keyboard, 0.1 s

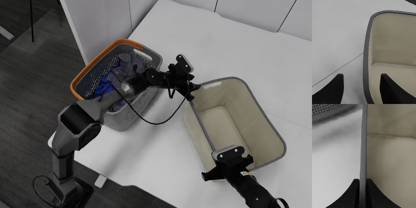R 200 731 240, -24 65 72, 94 -2 34, 6. L 145 696 516, 79 52 33, 39 -1 -92, 41. Camera 942, 0 86 52, 100 0 0

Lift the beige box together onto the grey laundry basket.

R> x6 L> d11 f4 w3 j1 x2
